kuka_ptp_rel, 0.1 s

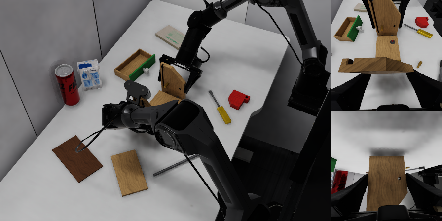R joints 8 123 -73 65 54 55, 388 -90 62, 5 77 -64, -100 7 0, 88. L joints -11 126 -84 -52 57 113, 398 78 67, -4 -67 -74, -100 5 0, 88. Camera -14 731 1023, 30 -57 -77, -89 -46 0

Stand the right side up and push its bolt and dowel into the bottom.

R: PTP_REL {A1 0.31, A2 0.37, A3 -0.14, A4 0.78, A5 0.28, A6 -0.77}
R: GRIP(74.0)
L: GRIP(81.4)
